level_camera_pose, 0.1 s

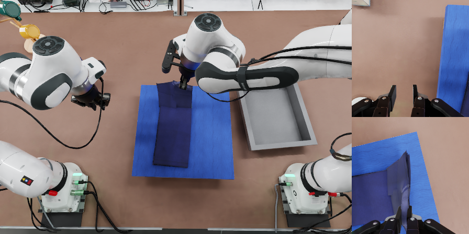R 14 795 460, -18 98 5, 24 0 97, 12. L -307 766 343, 0 100 0, 100 0 1, 30. Camera 1037, -2 93 37, 100 2 0
R503699365482598505524500597012 L423691336500600500600500501030

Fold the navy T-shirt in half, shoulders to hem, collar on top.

R503690348481597516517487598000
